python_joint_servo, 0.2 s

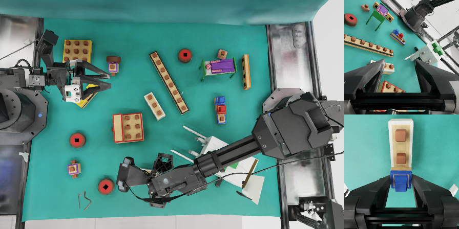R joints 24 36 -13 0 67 34, -209 -17 46, 0 0 -100, 99 -16 0, 30. L joints 21 -29 69 36 -31 -69, 63 141 206, 7 -97 -24, -74 -21 64, 47. Camera -145 -12 826, 18 -5 -98, 0 -100 5
right.servo_j([0.419, 0.625, -0.222, 0.005, 1.168, 0.593])
right.gripper.move(0.030)
left.servo_j([0.375, -0.503, 1.204, 0.625, -0.537, -1.210])
left.gripper.move(0.047)

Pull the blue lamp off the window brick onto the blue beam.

right.gripper.move(0.000)
left.servo_j([0.399, -0.493, 1.256, 0.700, -0.782, -1.255])
left.gripper.move(0.048)
